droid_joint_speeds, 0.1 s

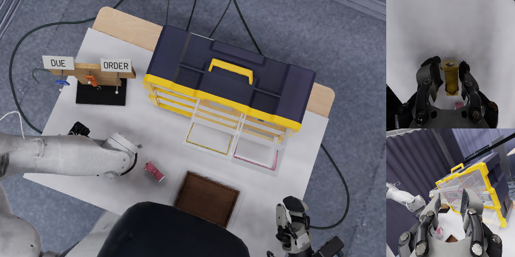R joints -121 -48 80 -98 -56 -43 -51, 272 -213 298, 72 59 36, 69 -55 -47, 37. L joints 47 -47 2 -95 -108 30 67, 250 280 29, 7 30 -95, 98 -22 0, 31. Camera 204 -8 1376, 14 5 -99, 36 -93 0

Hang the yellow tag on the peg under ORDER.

[0.00, 0.00, 0.00, 0.00, 0.00, 0.00, 0.00, 0.69, -0.02, 0.07, 0.00, 0.01, 0.03, 0.03, -0.09, 1.00]
